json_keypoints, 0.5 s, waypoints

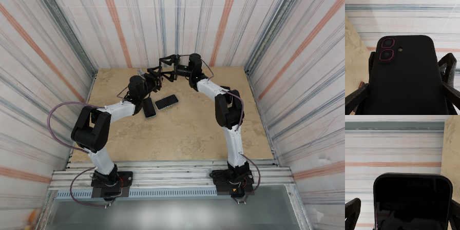R 530 47 249, 27 96 -1, -2 0 -100, 92. L 488 57 241, 82 -57 -3, 4 2 100, 75. Camera -114 -2 849, 50 0 -87, -1 -100 0
{"right": {"points": [497.8, -68.2, 249.5, 531.0, 47.6, 304.9, 529.1, 47.3, 192.4]}, "left": {"points": [389.7, 125.8, 244.4, 490.3, 58.2, 288.8, 486.1, 56.5, 193.7]}}

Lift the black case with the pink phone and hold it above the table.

{"right": {"points": [491.6, -145.1, 242.0, 531.9, -28.2, 290.2, 520.8, -32.8, 177.7]}, "left": {"points": [384.9, 126.0, 245.6, 483.6, 55.3, 278.3, 481.4, 57.4, 203.3]}}
